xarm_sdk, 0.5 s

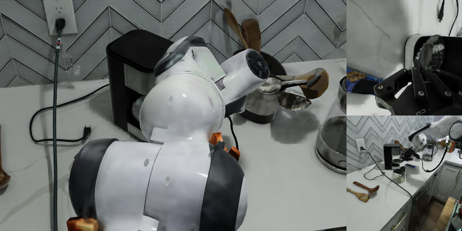R 699 -151 81, 42 44 -79, 57 55 61, 6. Camera -152 -35 879, 73 -10 -68, -12 -99 1
arm.set_servo_cartesian([698.5, -151.2, 80.7, 142.4, -1.2, 134.8])
arm.set_gripper_position(55)

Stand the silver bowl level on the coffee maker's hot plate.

arm.set_servo_cartesian([706.4, -150.4, 73.6, 141.6, -0.6, 133.5])
arm.set_gripper_position(0)
